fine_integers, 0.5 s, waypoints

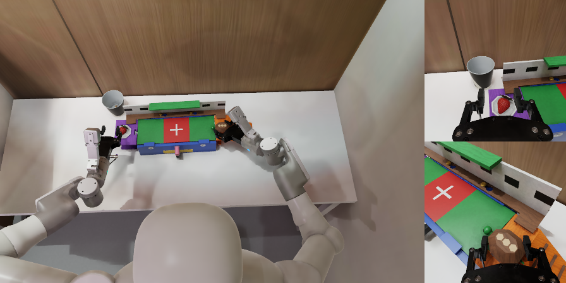R 595 -97 100, 64 59 -50, 67 -74 -1, 53. L 548 303 188, 96 -6 -26, -7 -100 0, 43. Camera 1 -25 1228, 43 -2 -90, -3 -100 1
59480,-9749,9958,-22753,-8754,-13103,5270,54814,30263,18800,24560,-785,18900,4334

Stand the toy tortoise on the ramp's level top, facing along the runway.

59454,-9767,9652,-22805,-8817,-13093,6726,54809,30278,18800,24558,-801,18905,4420
